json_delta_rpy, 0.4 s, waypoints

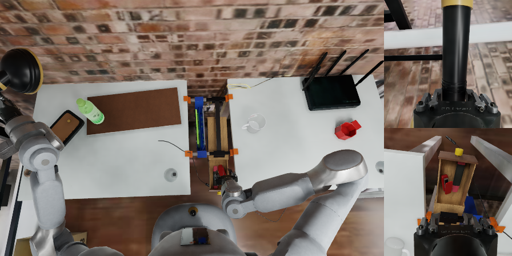R 310 -144 51, 50 2 -87, -9 100 -3, 50. L 539 617 502, 74 68 -2, 8 -5 100, 43. Camera 168 5 1148, 31 -1 -95, -4 -100 0

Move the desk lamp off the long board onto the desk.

{"right": {"position": {"x": 0.1, "y": 0.0, "z": 0.0}}, "left": {"position": {"x": 36.5, "y": 32.6, "z": -26.1}, "rotation": {"roll": 0.0, "pitch": 0.8, "yaw": 7.3}, "grip": 0.00}}
